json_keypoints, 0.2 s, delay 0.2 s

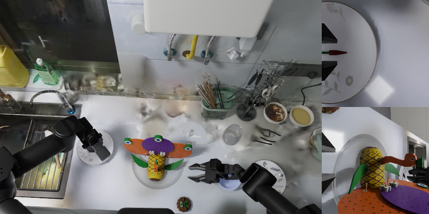R 339 -178 48, 5 86 -51, 100 -7 -1, 34. L 437 267 49, 0 0 -100, -68 73 0, 29. Camera 52 -26 1252, 45 0 -89, 5 -100 2
{"right": {"points": [332.6, -281.4, 108.8, 311.8, -176.6, 47.8, 366.1, -180.2, 47.4]}, "left": {"points": [436.7, 266.5, 168.7, 420.1, 284.9, 48.8, 453.8, 249.0, 48.7]}}

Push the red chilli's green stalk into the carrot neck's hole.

{"right": {"points": [332.7, -281.6, 108.6, 311.3, -176.7, 47.6, 366.6, -180.4, 47.2]}, "left": {"points": [435.5, 266.2, 151.2, 418.7, 284.4, 31.3, 451.7, 249.2, 31.1]}}
